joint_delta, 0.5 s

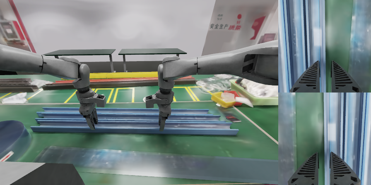R joints 8 -30 -103 -100 29 -67 58, 239 -82 69, -1 0 -100, 100 0 -1, 37. L joints -28 58 132 -102 -25 33 -60, 242 316 72, -1 -1 -100, -100 1 1, 37. Base. Camera -239 30 576, 87 3 -50, 2 -100 -1

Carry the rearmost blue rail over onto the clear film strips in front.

R548558474631497573490501 L514453458620506445511501 B500500500
